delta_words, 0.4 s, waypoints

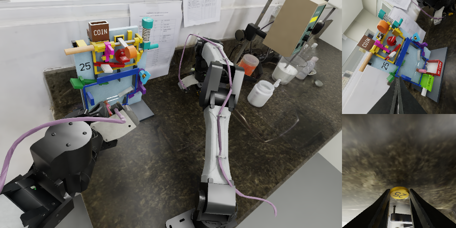R 250 569 668, 24 97 9, -35 0 94, 31. L -95 354 308, 2 11 99, 57 81 -10, 0. Camera 597, 15 74 66, 98 -20 0

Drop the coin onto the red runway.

R left 19 up 125 near 60 tipaway 5 cw 15 tipleft 21 close 31 L right 0 tipaway 0
